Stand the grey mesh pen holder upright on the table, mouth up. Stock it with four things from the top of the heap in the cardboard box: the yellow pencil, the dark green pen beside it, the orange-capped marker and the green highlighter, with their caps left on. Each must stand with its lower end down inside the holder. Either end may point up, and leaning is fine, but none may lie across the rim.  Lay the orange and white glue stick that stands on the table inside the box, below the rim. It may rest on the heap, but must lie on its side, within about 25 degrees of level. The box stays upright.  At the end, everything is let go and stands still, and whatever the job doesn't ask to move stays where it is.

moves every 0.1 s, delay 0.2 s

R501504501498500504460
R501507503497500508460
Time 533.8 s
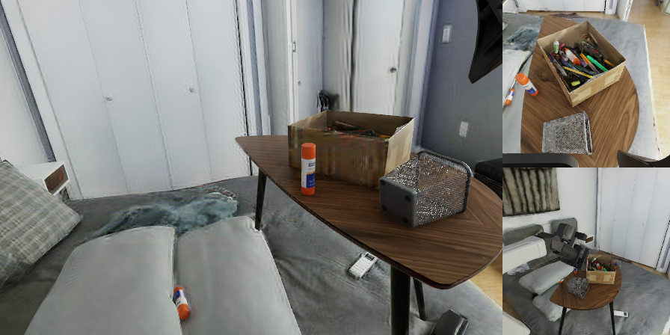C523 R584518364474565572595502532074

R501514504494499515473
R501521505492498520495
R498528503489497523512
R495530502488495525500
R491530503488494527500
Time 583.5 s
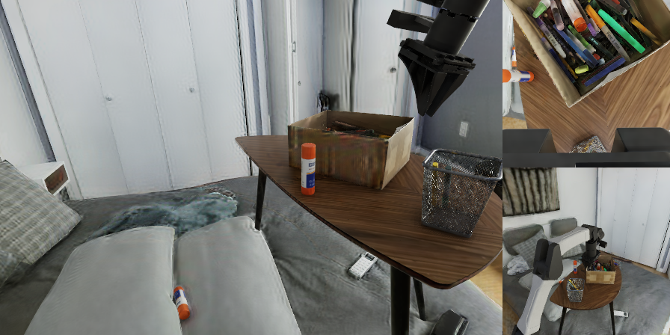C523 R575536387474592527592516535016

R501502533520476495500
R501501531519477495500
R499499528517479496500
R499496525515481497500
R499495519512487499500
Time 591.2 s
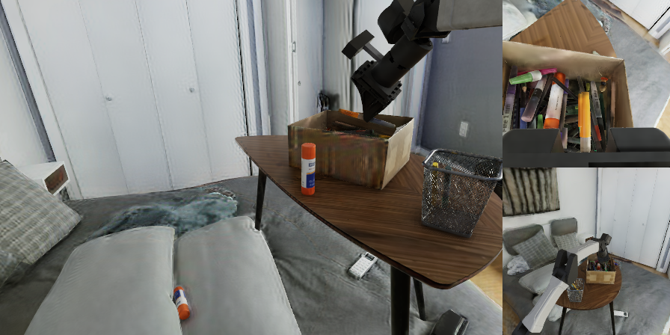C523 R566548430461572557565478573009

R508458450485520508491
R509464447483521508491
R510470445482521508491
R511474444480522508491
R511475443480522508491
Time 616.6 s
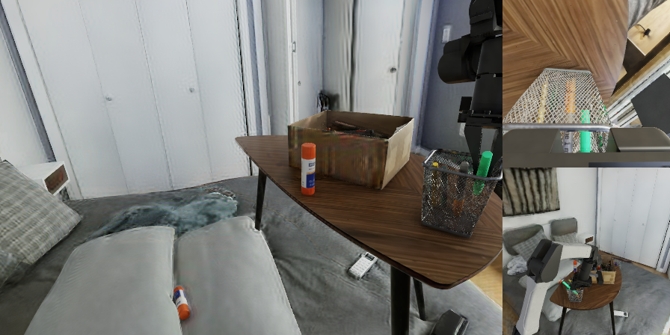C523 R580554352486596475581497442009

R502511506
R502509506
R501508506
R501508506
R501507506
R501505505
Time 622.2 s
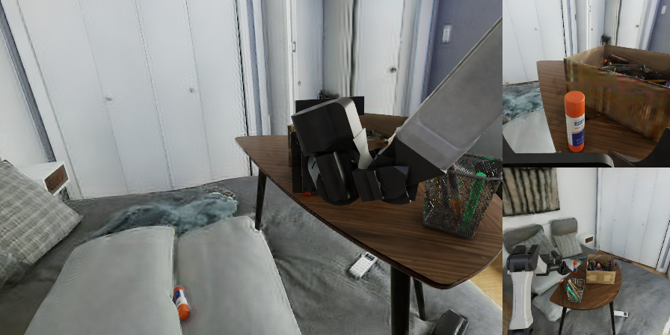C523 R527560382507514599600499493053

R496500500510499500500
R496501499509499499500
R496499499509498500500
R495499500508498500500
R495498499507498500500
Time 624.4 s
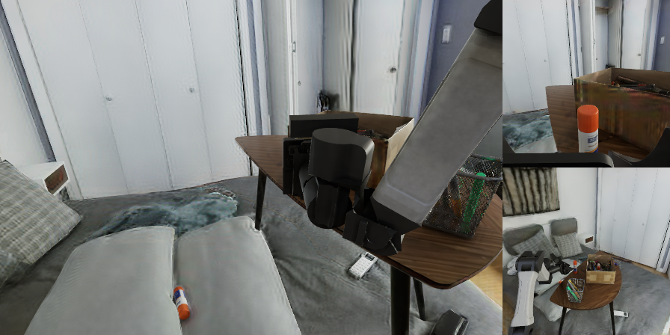C523 R525560388504495600600502496053

R500507513498499498500
R501506512498499498500
R501506511
R502506512
R503507512
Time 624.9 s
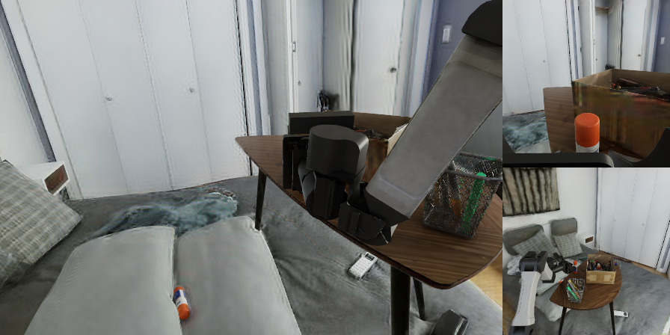C523 R524561393504495600600501496053

R503507509
R503506506
R502506503
R501505503
R501505503
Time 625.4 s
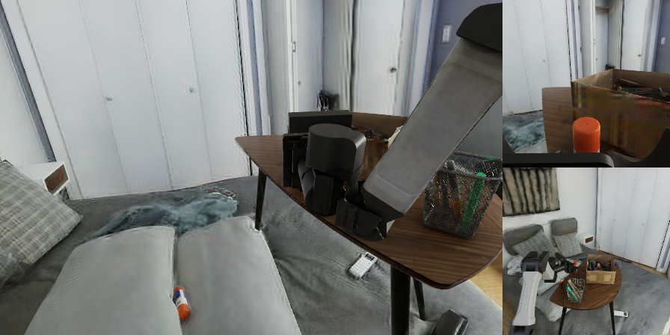C523 R525561395504495600600501496053

R501505503
R502504502
R502503502
R501502501
hold
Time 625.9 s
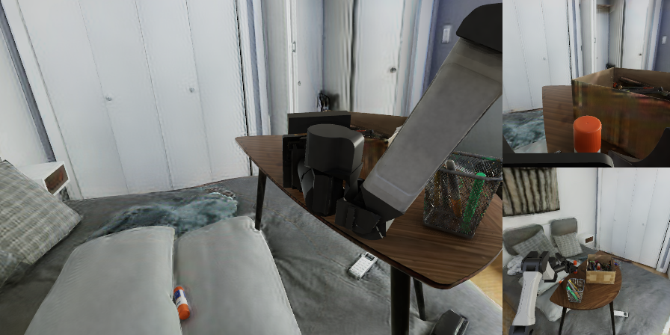C523 R525563396504497600600500496053

hold
hold
hold
R500499500500500500464
R500499500500500500464
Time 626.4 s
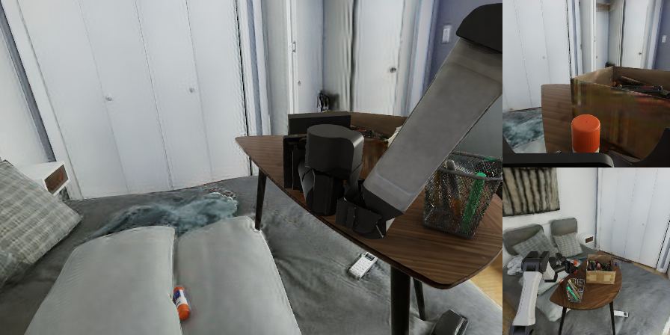C523 R525563396504497600600500496053

R500499500500500500477
R500499499500500500493
R500499500500500500493
R500499500500500500493
R503487501498498498490
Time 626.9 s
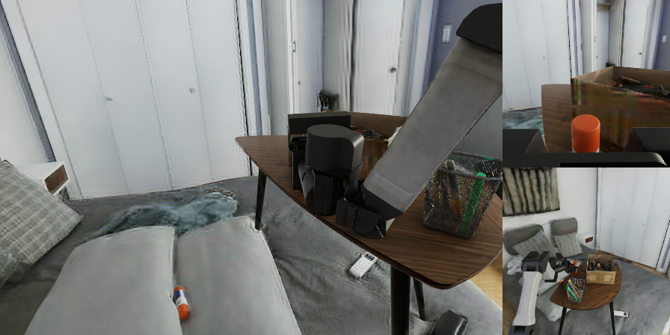C523 R525563396503497600600500496024

R506474501496495496490
R512454503492492492490
R517434504490489491490
R517419505489487491504
R516419503488486490500
R517437504485484486490
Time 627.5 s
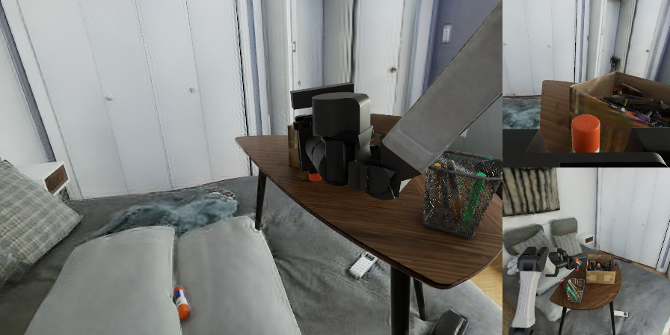C523 R530547399496506600600491505024

R518454506483482483490
R525480512481482481490
R530496516481482480490
R524505510484485484504
R521511511486485486500
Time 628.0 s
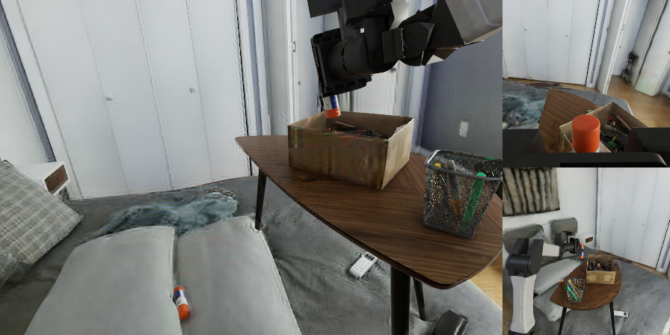C523 R538526407482523596595481523024

R518513514487485487490
R516512517489485489490
R520516523489485488490
R525520524488485487490
R523520523489486488504
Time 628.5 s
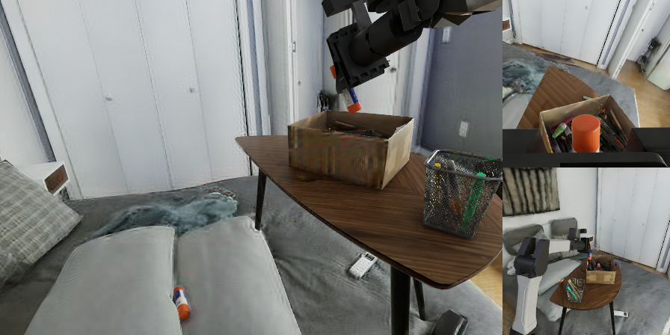C523 R548529415473540588588473539024

R522520521488485488500
R522520520488485488490
R520518520489485489490
R520526517488486489490
R519534513486487489490
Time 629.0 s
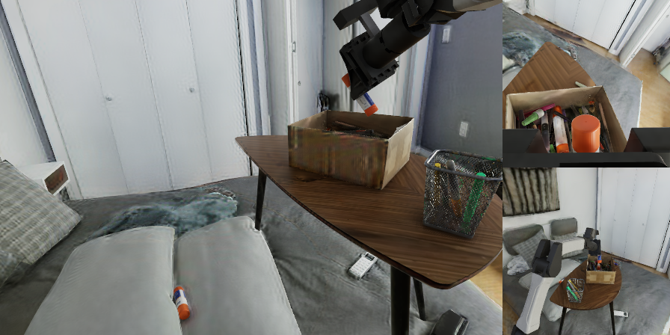C523 R559535428468555578579469554024

R514535508487488490504
R508542501487491491500
R504543494487493493490
R501538494490495495490
R500532496492496496490
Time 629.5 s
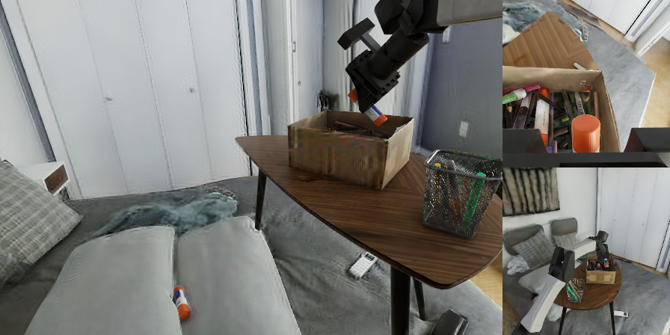C523 R566547434467568565570471565024

R499524498495497497490
R499516501498498498490
R499511501499498499504
R499508502
R499510502499498499490
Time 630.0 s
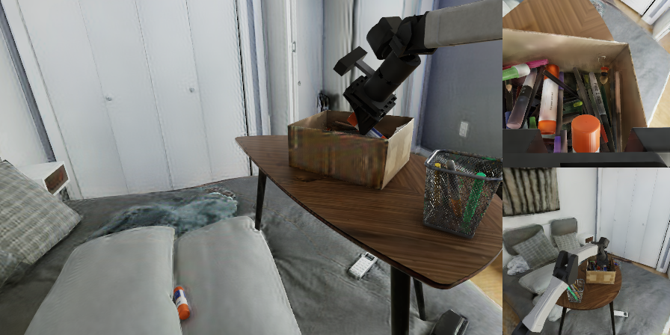C523 R566558432468575558568475569024

R499512502
R499514502
R500513501499499499490
R500509501499499499504
R500509501
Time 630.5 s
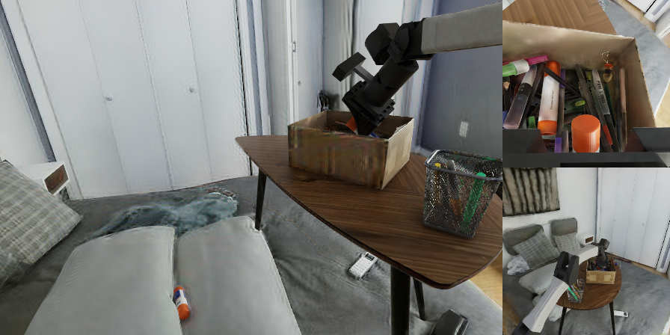C523 R566561432468576557567476570024

R500508501500499499490
R500505502
R500504502
R500504502
R500504502
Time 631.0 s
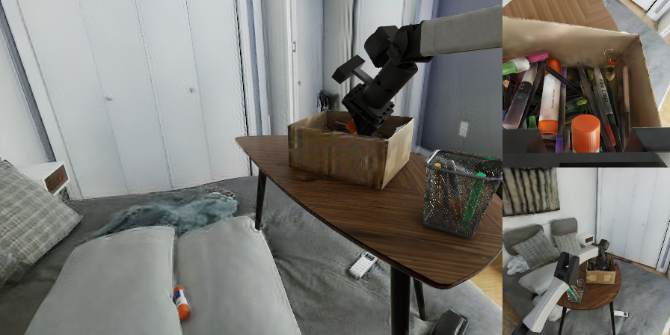C523 R566562432468577556567477570024

R500504502
R500504502501499499504
R500503502
R501503502500499499490
R501502501
R501502501
R501502501
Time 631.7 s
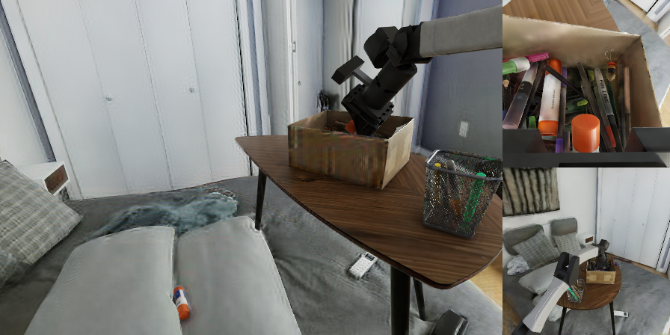C523 R565562432468576556566476571024

R501502501
R501501501500500500514
R501501500500500500510
R501500499500501500507
R500499498
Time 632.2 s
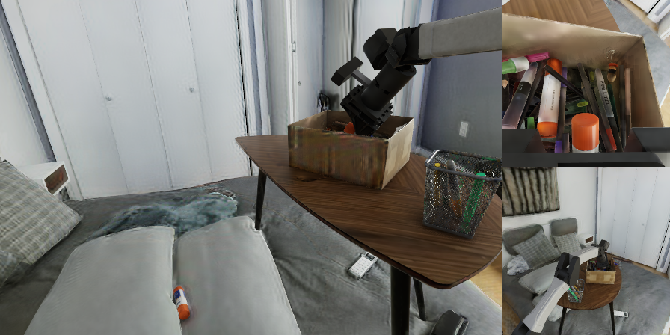C523 R565563433468576556565474571030

R500499498
R500499498
R501490496500501501500
R502480495502501502500
R503463492504501502500
R504445490506501503500
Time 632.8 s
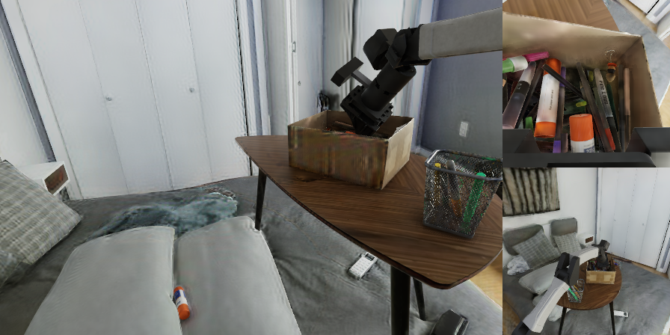C523 R565563433468576557566474571030

R506428488507501503500
R504413489510500504500
R502424492510500504500
R503424491510500504500
R504426489509500504500
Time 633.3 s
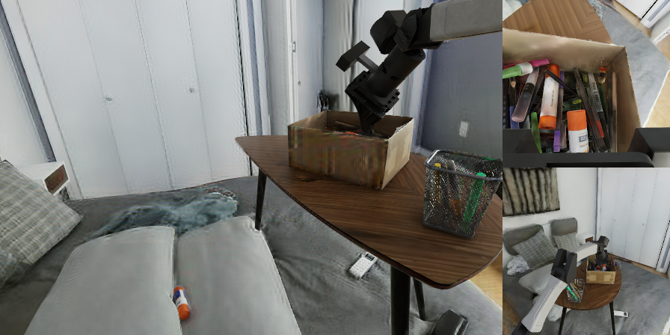C523 R567550431468572561566471569031

R504441490507500503500
R503451491506500503500
R502459492505500503500
R501466493504500502500
R501469493503500502500
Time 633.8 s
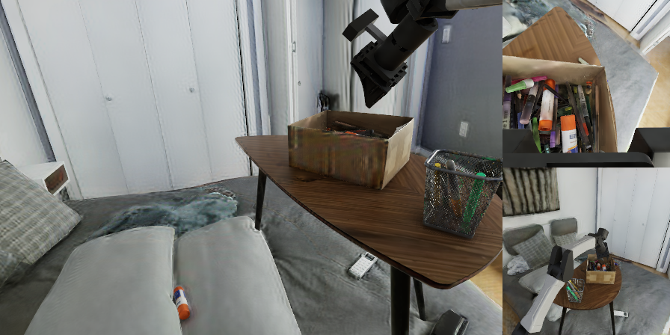C523 R568539430467568565567469567031

R501470493503500502500
R501470495504500502500
R500473497504500503500
R499482500503500502500
R499495500
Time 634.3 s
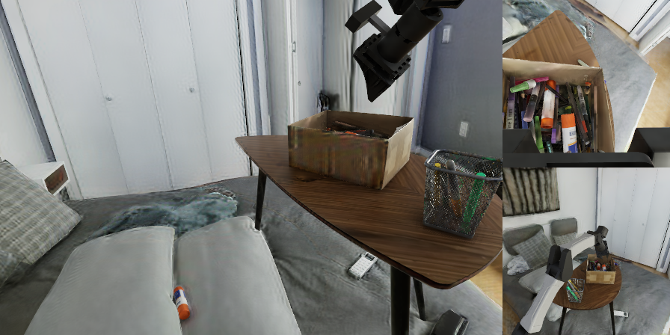C523 R568531429466566567567467566031

R499508500
R499514499496500500500
R500513499497500499500
R499512500
R500511501
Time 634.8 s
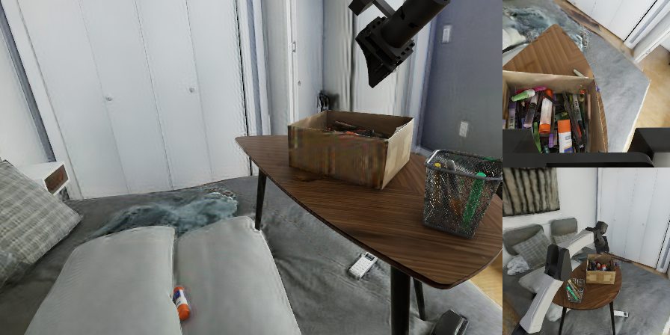C523 R568528429465564568568467566031

R500511501
R500511501
R500510501
R500508502
R499505502
R499503502
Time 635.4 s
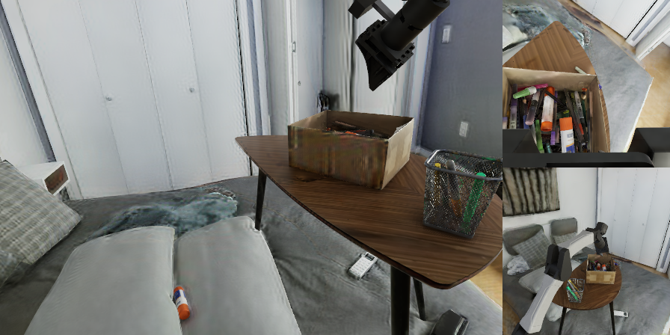C523 R568530428465566567568468566031

R499502502
R500500502
R500499502
R500499502
R500498502
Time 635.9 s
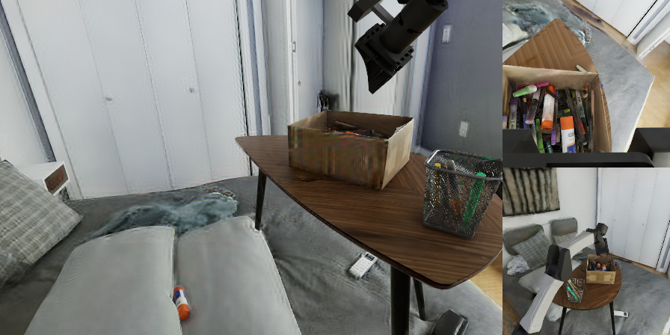C523 R568531428466566567568468567031

R500498501
hold
R499498500
R499498500
hold
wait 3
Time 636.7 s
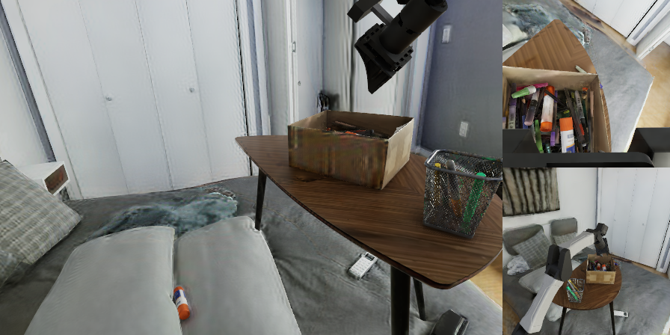C523 R568531429465566567568468566031

hold
hold
hold
hold
hold
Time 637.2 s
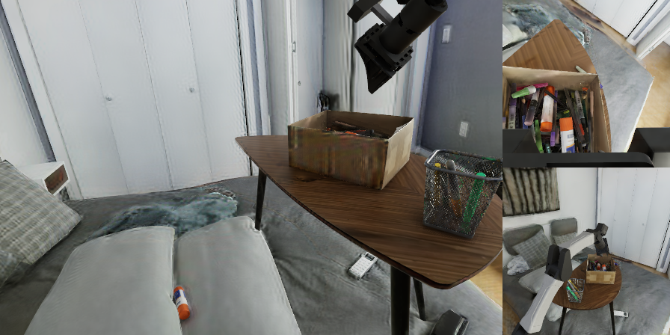C523 R568531429465566567568468566031

hold
hold
hold
hold
hold
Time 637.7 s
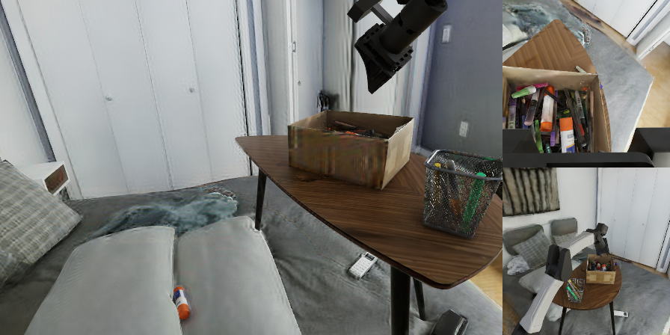C523 R568531429465566567568468566031

done
